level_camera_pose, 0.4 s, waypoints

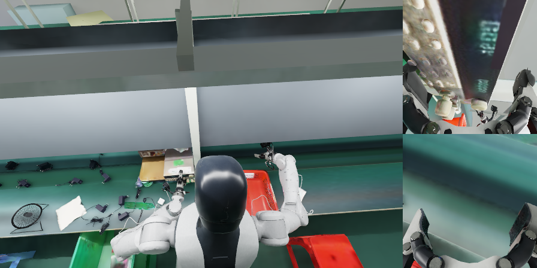R 445 1100 673, -36 60 72, 90 2 43, 120. L -170 1106 489, 6 13 99, 1 -99 13, 119. Camera 1258, -2 79 62, 100 3 0
R611775418464560572590502543120 L457777372506513599501401513119

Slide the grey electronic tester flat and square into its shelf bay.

L456773376506509599500400509115
